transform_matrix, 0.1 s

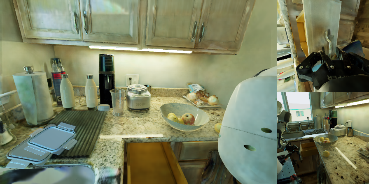R 268 477 -123, 82 -27 -50, -47 16 -87, 37. Camera 89 679 439, 86 -39 -32, -40 -92 5
matrix: -0.316 -0.474 0.822 0.268 -0.949 0.161 -0.271 0.477 -0.004 -0.865 -0.501 -0.123; gripper: 0.037

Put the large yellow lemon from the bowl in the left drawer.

matrix: -0.309 -0.477 0.823 0.266 -0.951 0.153 -0.269 0.478 0.003 -0.866 -0.501 -0.122; gripper: 0.038
